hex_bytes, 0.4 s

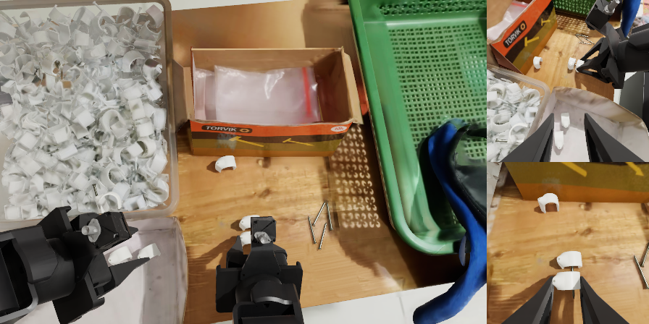R 74 684 99, -4 69 72, 100 0 5, 27. L -68 574 77, 68 67 31, 41 0 -91, 32. Camera 709, 9 95 30, 100 -9 0

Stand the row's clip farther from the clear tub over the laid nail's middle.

7F5807806800800800D35800800800800800800ABA
